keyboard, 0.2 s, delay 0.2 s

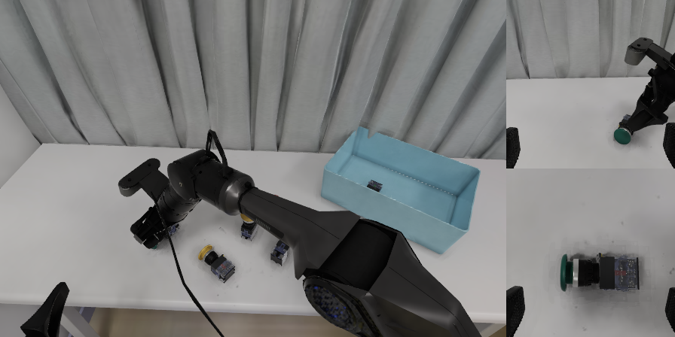R -173 485 382, -42 87 27, 53 0 85, 99. L -287 369 174, 5 13 99, 100 -1 -5, 101. Camera 567, 1 66 75, 100 -2 0

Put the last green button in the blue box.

R> a10 f27 w7 j1
